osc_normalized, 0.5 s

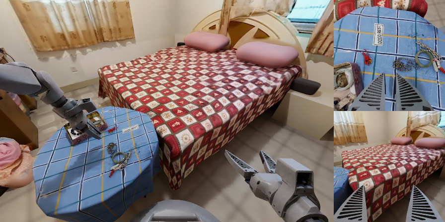R 338 -250 179, 93 2 -36, 0 -100 -4, 119. L 521 395 80, 13 -26 -96, -89 -46 0, 26. Base. Camera 46 26 613, 79 1 -62, 1 -100 -1

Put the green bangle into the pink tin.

[0.000, 0.000, 0.000, 0.000, 0.000, 0.000, -0.98, -0.349, -0.589, -0.051, 0.182, 0.044, -0.553, 0.54, 0.000, 0.000, 0.000]
